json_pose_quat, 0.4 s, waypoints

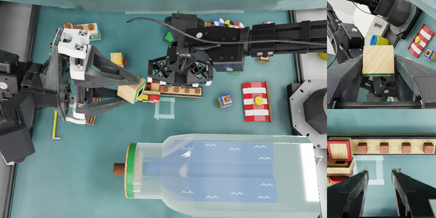R 64 -35 92, -1 3 -100, -4 -100 -3, 25. L -23 57 332, -6 -97 -24, -46 25 -85, 30. Camera -126 4 667, 21 -1 -98, 1 -100 1
{"right": {"position": [0.064, -0.035, 0.092], "rotation": [0.013, -1.000, 0.021, 0.005], "gripper": 0.025}, "left": {"position": [-0.023, 0.057, 0.332], "rotation": [0.169, 0.168, -0.771, 0.591], "gripper": 0.030}}

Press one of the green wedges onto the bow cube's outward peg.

{"right": {"position": [0.070, -0.039, 0.070], "rotation": [-0.003, -1.000, 0.023, 0.000]}, "left": {"position": [0.047, 0.088, 0.312], "rotation": [0.291, 0.265, -0.675, 0.624], "gripper": 0.000}}
